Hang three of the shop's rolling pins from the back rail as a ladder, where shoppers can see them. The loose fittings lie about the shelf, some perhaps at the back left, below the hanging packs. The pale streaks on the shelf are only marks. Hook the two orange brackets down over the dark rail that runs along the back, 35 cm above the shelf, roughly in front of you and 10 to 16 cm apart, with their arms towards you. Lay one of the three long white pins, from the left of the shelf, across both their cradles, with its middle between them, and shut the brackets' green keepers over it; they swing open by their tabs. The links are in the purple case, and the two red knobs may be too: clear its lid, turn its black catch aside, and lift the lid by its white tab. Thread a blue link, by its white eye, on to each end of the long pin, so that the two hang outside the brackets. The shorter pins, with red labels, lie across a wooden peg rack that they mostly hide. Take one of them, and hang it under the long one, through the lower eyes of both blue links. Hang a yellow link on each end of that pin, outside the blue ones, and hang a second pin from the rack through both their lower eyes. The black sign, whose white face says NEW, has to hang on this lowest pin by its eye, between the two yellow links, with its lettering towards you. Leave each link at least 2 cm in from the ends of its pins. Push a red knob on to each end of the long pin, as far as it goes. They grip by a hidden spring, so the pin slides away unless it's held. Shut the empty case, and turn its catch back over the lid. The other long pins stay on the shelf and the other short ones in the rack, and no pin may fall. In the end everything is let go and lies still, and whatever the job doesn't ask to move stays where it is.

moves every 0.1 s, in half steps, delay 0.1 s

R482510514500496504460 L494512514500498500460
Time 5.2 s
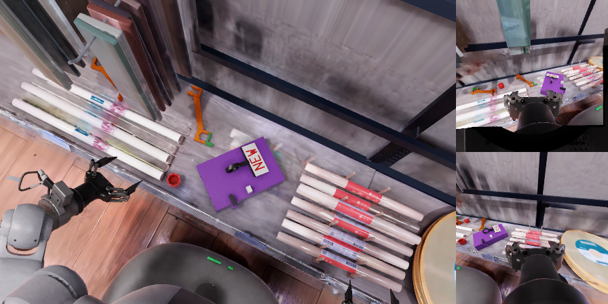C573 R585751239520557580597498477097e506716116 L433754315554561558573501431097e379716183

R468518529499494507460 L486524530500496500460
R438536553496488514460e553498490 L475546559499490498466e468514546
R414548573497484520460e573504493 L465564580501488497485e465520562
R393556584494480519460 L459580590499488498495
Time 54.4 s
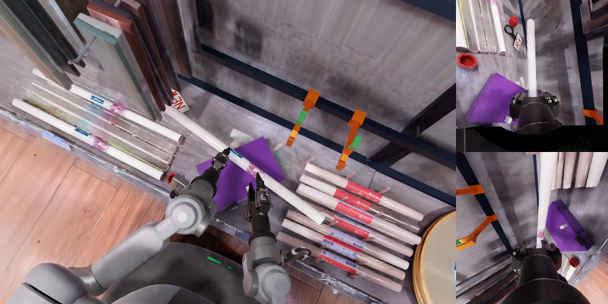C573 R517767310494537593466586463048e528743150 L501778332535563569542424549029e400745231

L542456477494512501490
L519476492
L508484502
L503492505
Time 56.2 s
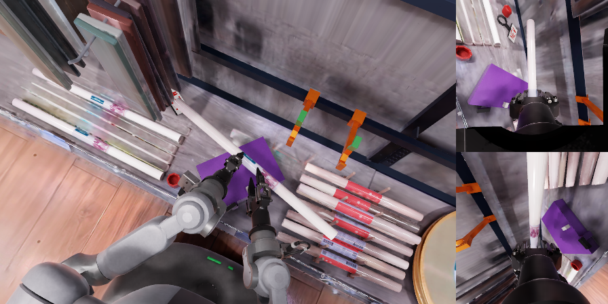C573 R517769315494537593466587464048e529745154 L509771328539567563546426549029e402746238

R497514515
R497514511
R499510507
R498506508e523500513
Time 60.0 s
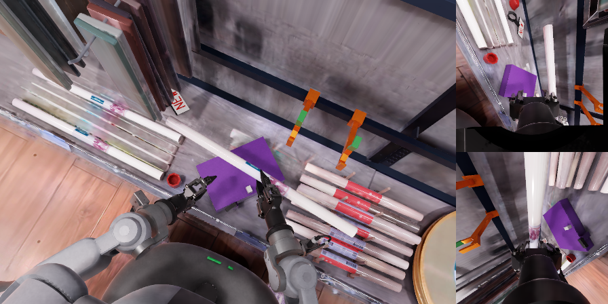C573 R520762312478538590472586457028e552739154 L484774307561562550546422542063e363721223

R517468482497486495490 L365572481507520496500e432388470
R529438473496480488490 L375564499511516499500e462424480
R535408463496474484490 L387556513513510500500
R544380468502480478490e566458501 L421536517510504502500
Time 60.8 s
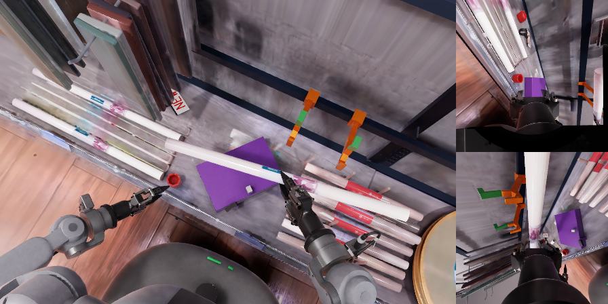C573 R532727302466538586496591458028e571727153 L451790307571553546548415523063e347697218

R575392505550516501490e449510448 L417526562524500510500
R569432522537514501490e455526488 L408528592530496518500
R563464541522512504490 L411522613536494524500e515536510
R546486544511506503490 L425516624535494527500e520546516
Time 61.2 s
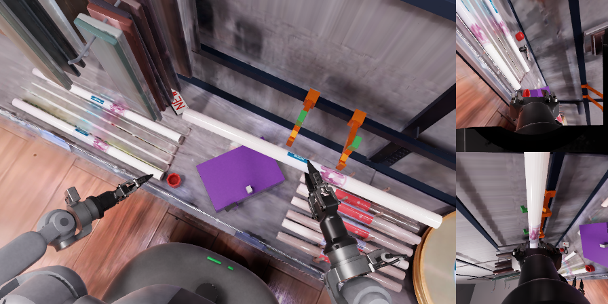C573 R544708305474512596495599487028e566727147 L436795321566549556555417508063e348699220

R530502539 L434514632532490530500
R515506524 L448512636532492535500
R506508508 L462512633530496539500
R503508501 L472516626525500539500
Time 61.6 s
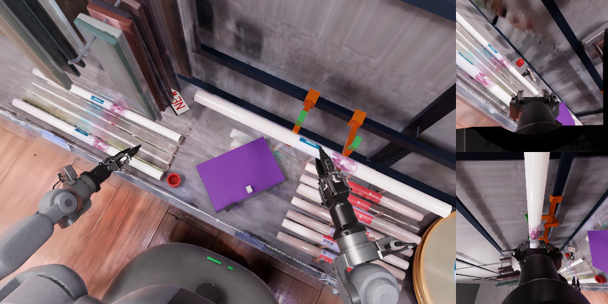C573 R549706312476508597494599490028e566730153 L423798351549548573576436491063e353710229

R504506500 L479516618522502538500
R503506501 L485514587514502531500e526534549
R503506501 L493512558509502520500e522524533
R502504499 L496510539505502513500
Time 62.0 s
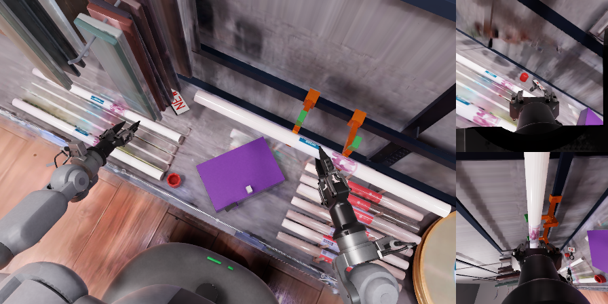C573 R549707312476508597494599490028e566730153 L421800369541548577587454482063e357716240

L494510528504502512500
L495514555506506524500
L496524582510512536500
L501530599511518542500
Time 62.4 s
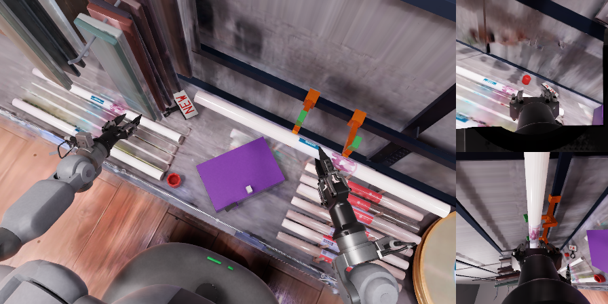C573 R549707312476509597494599490028e566730153 L421803378537551578592468477063e360718248

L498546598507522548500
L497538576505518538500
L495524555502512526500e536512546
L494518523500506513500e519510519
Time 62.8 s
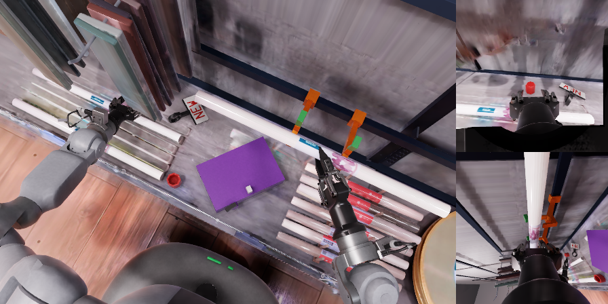C573 R549707312476509597494599490028e566730153 L422809396533556576593497462063e369721264

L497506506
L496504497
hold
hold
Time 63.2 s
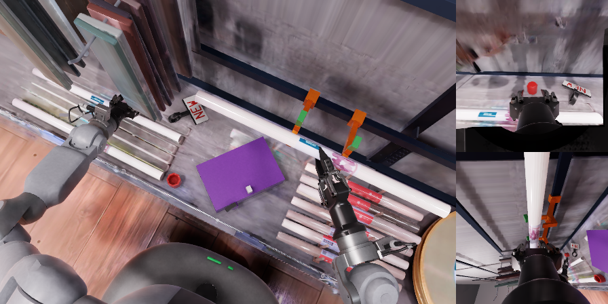C573 R549707312476509597494599490028e566730153 L422811397532557576592500461063e371722267

R510504510 L498504505498512501500
R520510521 L500508513498524501500
R520518525 L493514529501526502500
R515520524 L496524534501526502500
R508522519 L503534535498514501500
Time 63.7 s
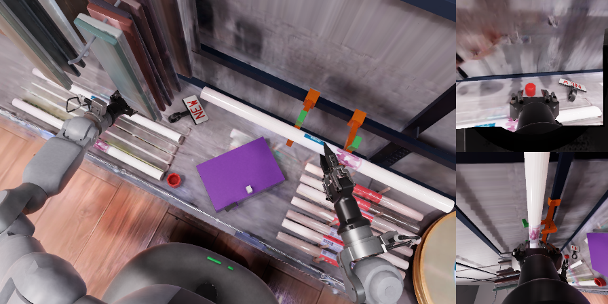C573 R553709315476509597494599489028e567731156 L424812400545557569583500445063e375721273

R505522513 L506536537
R499524507 L511528526
R500524504 L506520515
R498524501 L498510508499498503468
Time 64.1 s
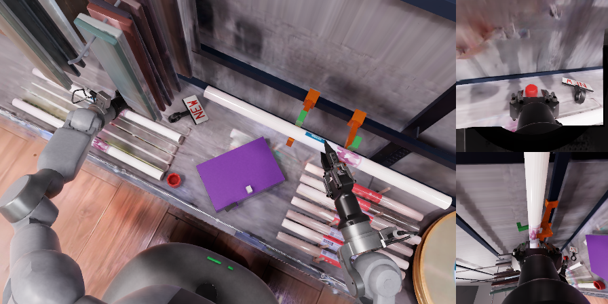C573 R554714317476509597494599490028e566732157 L427818407548557567581500442063e385723282

R498522501 L499504503500500500468
R496512502 L501500502500500500478
R496506502 L498500501500500500487
L500480500500500500487
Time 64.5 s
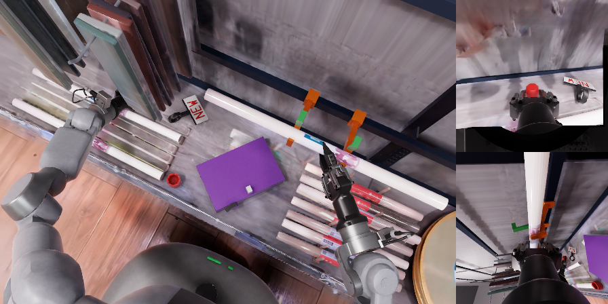C573 R554717317476509597494599489028e566732157 L427819407547557567582500442045e385723282

L500462500500500500487
L501456506
L506466506
L493468490498490488490
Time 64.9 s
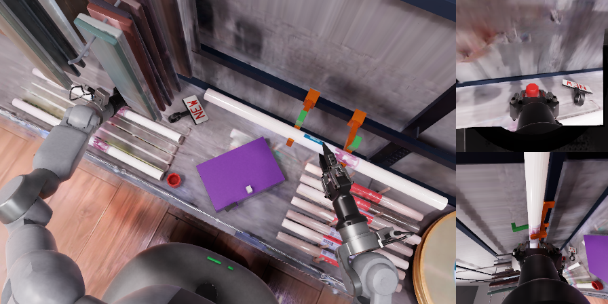C573 R554717317476509597494599489028e566732157 L427813407547558566581500442045e381722280

L479462477496478475490
L464462454489464458490
L464462433483454443490
L468472422477454449490e464526381
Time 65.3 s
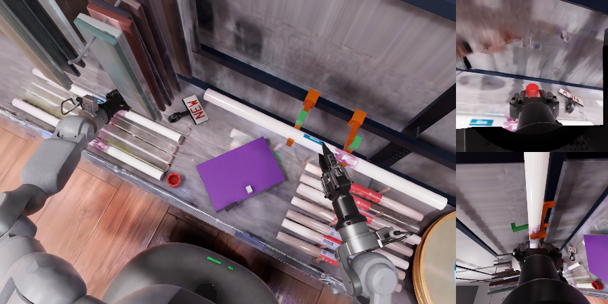C573 R554717318476509597494599490028e565732157 L421807400546551573589475462045e373722268

L480478420473458453490e479526384
L494476442479470466490
L496482463486482482490
L500486475488486486490
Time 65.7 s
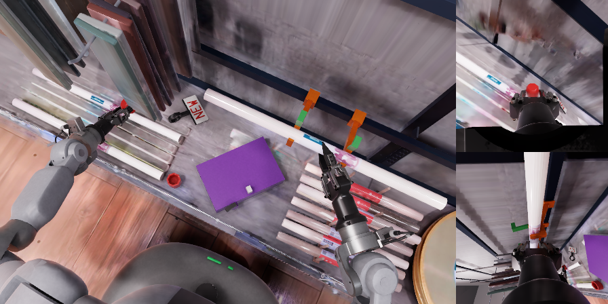C573 R554717318476509597494599490028e565732157 L416805385540553575584447493045e368726249

L499494473488488486490
L498500449475476479490
L498502424460464472490
L512500412451460467490
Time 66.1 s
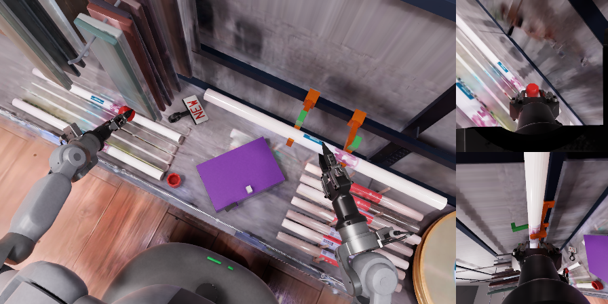C573 R554717318476509597494599490028e565732157 L415806375535561571575437517045e368728240

L513496418445456466490
L519498429444456467490
L520500440443458469490
L522496461442460467490
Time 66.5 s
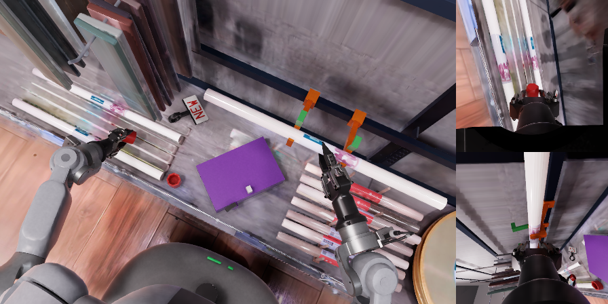C573 R554717318476509597494599490028e565732157 L417810357532580550546440566045e376734232

L521496475439462467490e532520564
L514496497436466466490e523508599
L511496512436468464490
L505504527442472467490
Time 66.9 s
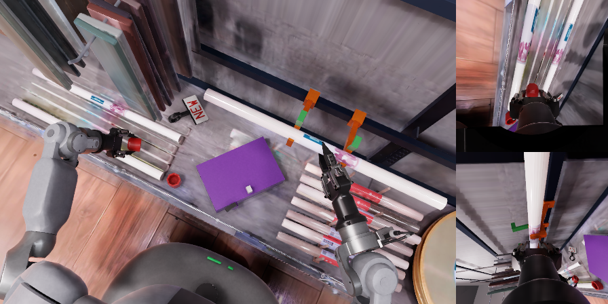C573 R554717318476509597494599490028e565732157 L423809351544587520513472595045e383737245

L504516529447478469490
L500540516468488483490e519480583
L496560505488494495490
L498552492
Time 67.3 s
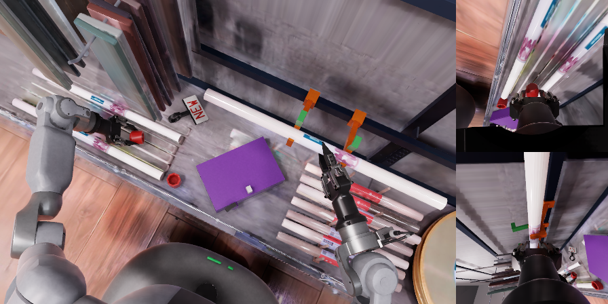C573 R554717318476509597494599490028e565732157 L424813356558582502499499600045e388734266

L501530497
L499512503
L500504500
hold
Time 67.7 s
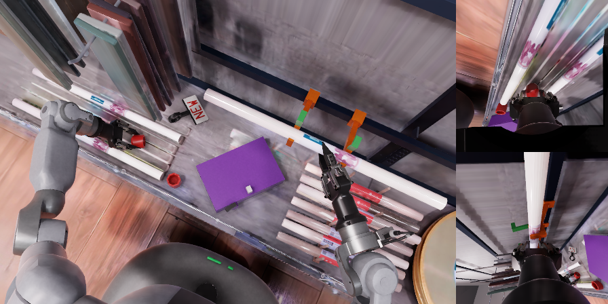C573 R554717318476509597494599490028e565732157 L424818356558582501498500600045e389734267

hold
R500498500500498500521 L500502500500500500519
R500500500500498500521 L500502500500500500519
R502502499498500501516 L500500500500500500515
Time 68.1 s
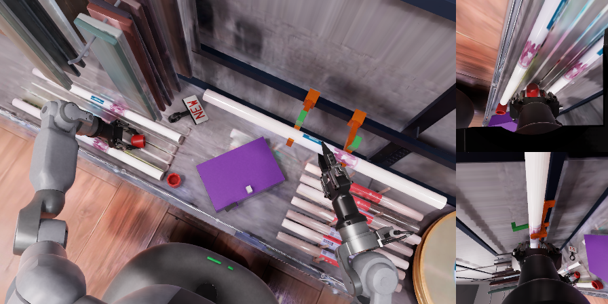C573 R553717318475508596494599490037e566732157 L424818355558582501498500600053e389734267

R502506499
R502504499
hold
hold
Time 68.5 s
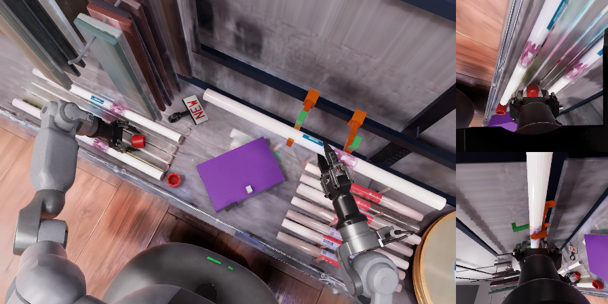C573 R554717318475509596494599489047e566731155 L424818355558582501498500600062e389734267

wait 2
R505498479 L493490499
R511496458 L484478500
R513504434500498491489 L471462502
R510512420500496482489 L463450504
R478558455497488456492 L468458504
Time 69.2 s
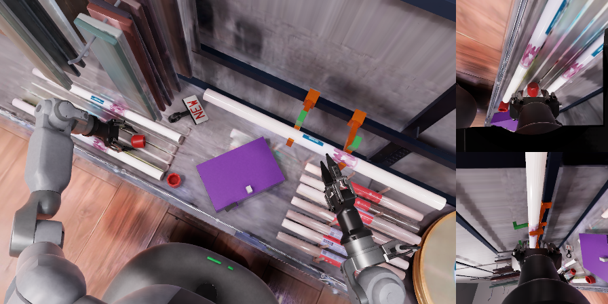C573 R555718308474510596497599489042e566728148 L421813355558582500499500600062e387733267

R448596496495480435500 L477470503
R430618513492474434500e546480527 L489486501
R428624513490472435500e555480539 L494494501
R431632512488468434500 L497498499
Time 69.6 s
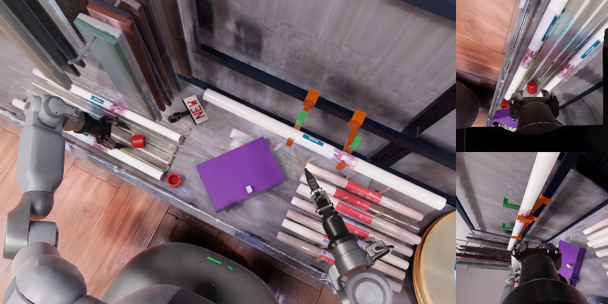C573 R547737306469527591544589489037e571723147 L417809355558582501499500600062e384732266

R429630511489464436500 L497498499
R432630509491462437500 L498498501
R430630505491460441500e531500572 L496498502
R436622498492462447500e531494567
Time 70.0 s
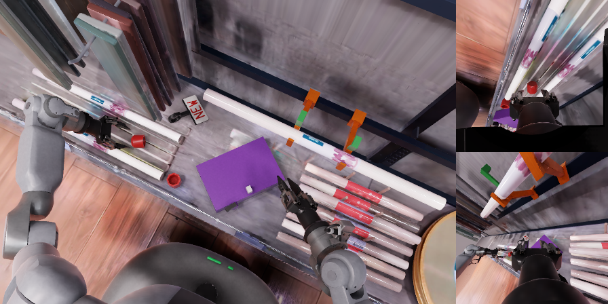C573 R535763309467549581583556500037e578723158 L417809355558582501499500600062e384732266

R444612489493464449500
R457584487495472464500
R463554490496480480500
R478538493499486485500e520486530
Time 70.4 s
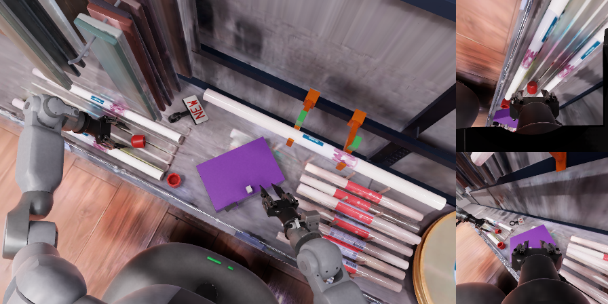C573 R527781308468562572594528519037e582723169 L417809355558582501498500600062e384732266

R480530492501488488500e524480528
R481552481498482476500
R471574475497474465500
R465564478497474470500
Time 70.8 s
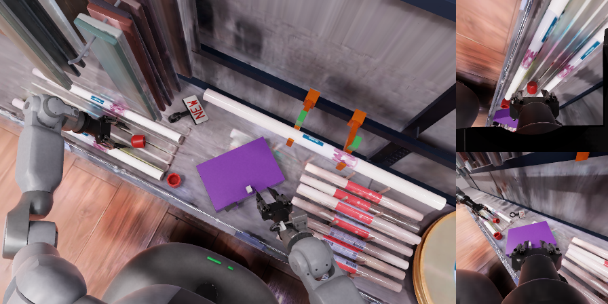C573 R523792305471568567594509532037e585720175 L417808355558582501498500600062e384732266

R469550480499478478500e509494534
R483526489499490489500e509492520
R491514491
R495504498
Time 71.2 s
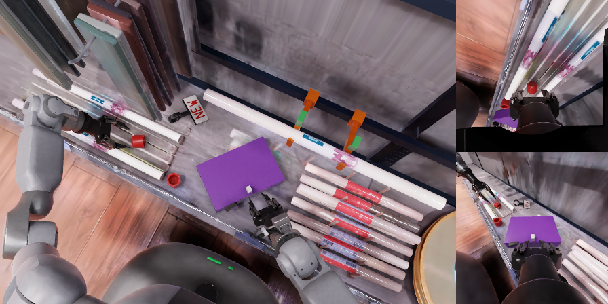C573 R520798303472571564592500540037e586720180 L417808355558582501498500600062e384732266

R496500500
R496500500
R496500500
hold
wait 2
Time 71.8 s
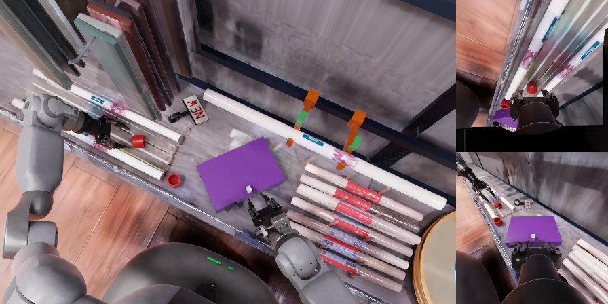C573 R519798303472571564592500540037e586721180 L417808355558582501498500600062e384732266

hold
R494512510
R491522521
R487528527
R486530530
R486528525e495504537
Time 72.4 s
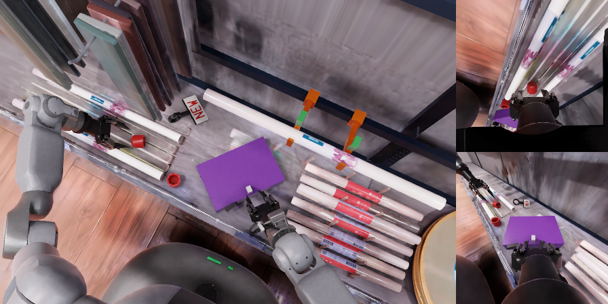C573 R517803308472571564592500540037e583723185 L417808355558582501498500600062e384732266

R489524522e500500534
R494516510502498499473
R496508502500500500473
R501502497500500500481
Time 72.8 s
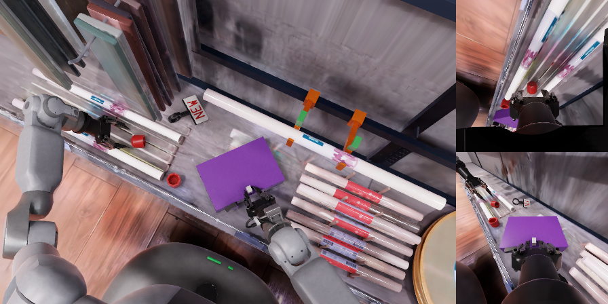C573 R515806311472571565591500540021e583724189 L417808355558582501498500600062e384732266

R500500500500500500495
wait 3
R500500500500500500506
hold
R500480504
R498462508499500498500
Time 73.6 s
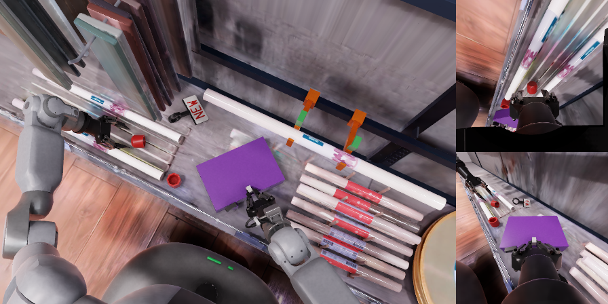C573 R515806310472571564591500540014e583724189 L417808355558582501498500600062e384732266

R495452512
R494452514500500500500e518478525
R492458515e520474530
R494464514499498498500
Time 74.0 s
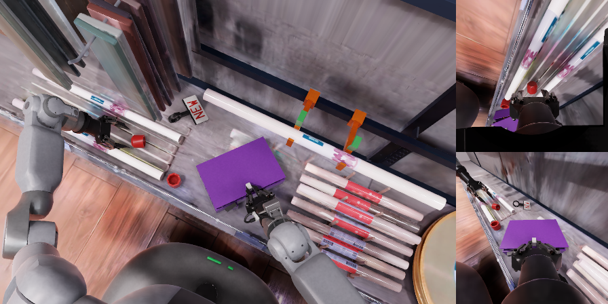C573 R515798312472573563592500540014e585721192 L417808355558582501498500600062e384732266

R494468514
R493464517
R491462521500500500500e514474535
R490460524e517468545
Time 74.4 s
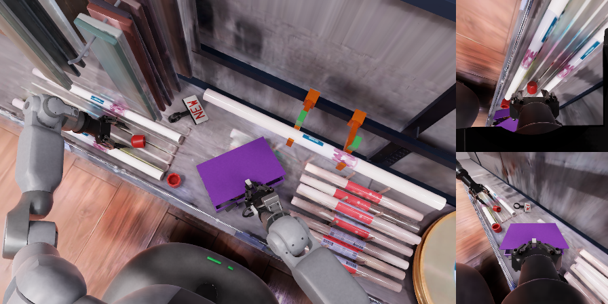C573 R514793314473574561591500540014e586719196 L417808355558582501498500600062e384732266

R489466522501500497500
R492474518
R488468524500500500500e507476539
R485462531e510466549
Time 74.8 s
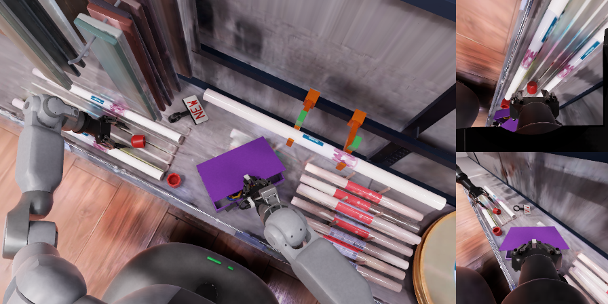C573 R513788317474575560592500540014e588715202 L417808355558582501498500600062e384732266

R487470527500498500500
R492482518
R488478524499500498500
R486470533e501468554
